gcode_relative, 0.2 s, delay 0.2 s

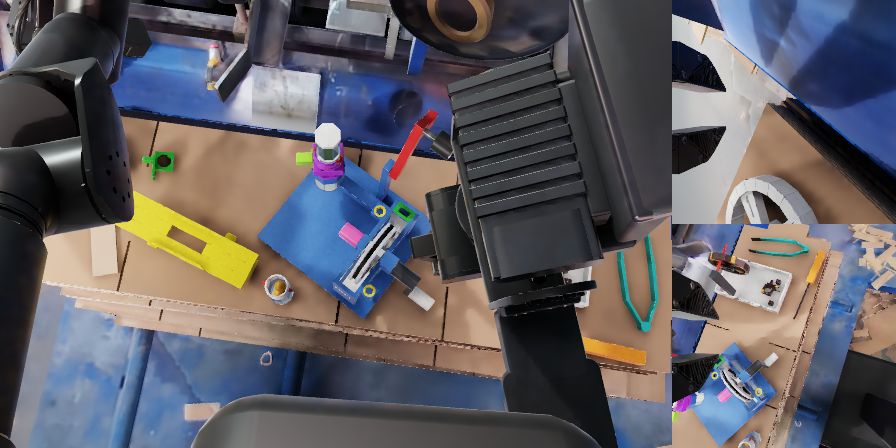R 262 -80 295, 11 -14 -98, -30 94 -17, 31. L 450 546 -38, -33 52 -79, -83 -56 -1, 32. Camera 148 24 773, 25 4 -97, 16 -99 0

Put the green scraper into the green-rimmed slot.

T1 G91 G1 X0.0 Y0.0 Z0.0 A0.0 B0.0 C0.0 S31.8
T2 G91 G1 X-4.1 Y-5.1 Z3.1 A0.1 B0.0 C-0.2 S19.6
